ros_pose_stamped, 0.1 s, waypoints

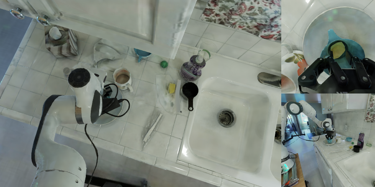R 634 56 259, 0 -1 -100, -60 80 -1, 40. Camera 489 -162 1191, 22 4 -97, 19 -98 0
pose: {position: {x: 0.6344, y: 0.0557, z: 0.2594}, orientation: {x: -0.316, y: 0.949, z: -0.003, w: 0.000}}
gripper: {position: 0.0398}

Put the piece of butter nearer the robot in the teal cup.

pose: {position: {x: 0.6351, y: 0.0557, z: 0.2990}, orientation: {x: -0.318, y: 0.948, z: 0.001, w: -0.002}}
gripper: {position: 0.0399}
